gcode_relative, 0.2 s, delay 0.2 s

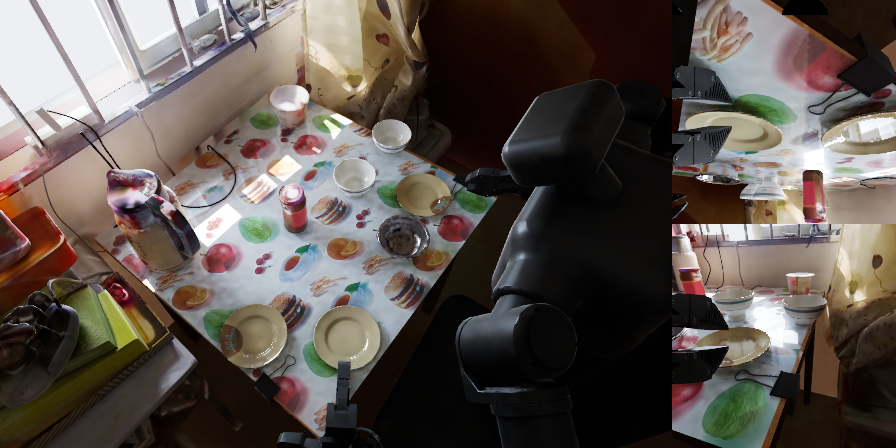R 212 -279 92, 86 17 -47, -47 -9 -88, 20. L 224 284 24, 44 -73 -52, 27 -44 86, 27. Camera 70 529 996, 32 -46 -82, -82 -57 0

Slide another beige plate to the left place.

T1 G91 G1 X0.0 Y0.0 Z0.0 A0.0 B0.0 C0.0 S20.7
T2 G91 G1 X-0.2 Y0.7 Z0.4 A-0.1 B-0.1 C0.0 S0.0
